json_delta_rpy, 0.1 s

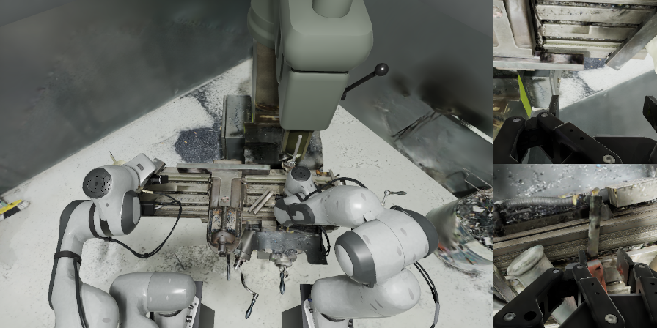R 391 -163 88, 3 -1 -100, 22 98 0, 36. L 354 366 408, 49 0 -87, -2 100 -1, 87. Camera -86 24 1263, 51 1 -86, 3 -100 1

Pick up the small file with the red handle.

{"right": {"position": {"x": 0.0, "y": 0.3, "z": -8.1}, "grip": 0.42}}
